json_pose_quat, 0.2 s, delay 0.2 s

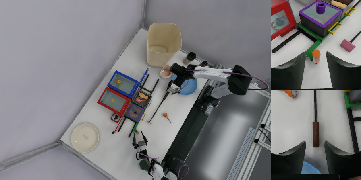R 272 -174 56, 3 82 -57, 100 -3 0, 43. L 317 202 64, 72 -67 -16, -68 -73 1, 48. Camera 405 95 986, 10 -15 -98, -84 -54 0
{"right": {"position": [0.272, -0.174, 0.056], "rotation": [0.321, -0.638, -0.616, -0.332], "gripper": 0.043}, "left": {"position": [0.317, 0.202, 0.064], "rotation": [0.240, 0.710, -0.278, 0.602], "gripper": 0.048}}

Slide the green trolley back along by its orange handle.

{"right": {"position": [0.275, -0.143, 0.025], "rotation": [0.318, -0.639, -0.617, -0.330], "gripper": 0.044}, "left": {"position": [0.317, 0.203, 0.064], "rotation": [0.238, 0.711, -0.275, 0.603], "gripper": 0.008}}
